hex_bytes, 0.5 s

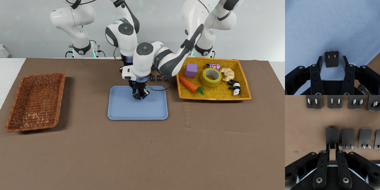R -41 843 732, 4 100 4, 100 -5 3, 15. L -8 847 609, -9 100 4, -68 -9 73, 48. Camera 868, 2 81 58, 100 -2 0

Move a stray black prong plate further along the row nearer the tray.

7FA8087F6800800800FFF8017FF80480080080075A
